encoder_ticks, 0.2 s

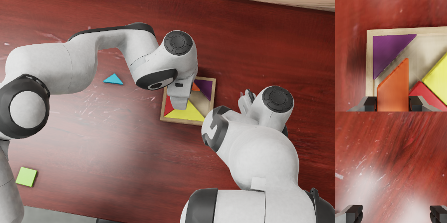R joints 31 15 -30 -145 17 155 94, 451 -236 101, -2 0 -100, -89 -45 2, 76. L joints 27 61 -53 -103 64 135 75, 602 -18 48, 7 -8 -99, -100 -6 -7, 33. Camera 91 -64 1226, 33 6 -94, 19 -98 0
2402,2214,1706,395,2247,3816,3116,76,2354,2737,1449,879,2774,3583,2898,33

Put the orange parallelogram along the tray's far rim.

2400,2208,1708,384,2258,3840,3121,76,2341,2749,1460,895,2784,3596,2897,26
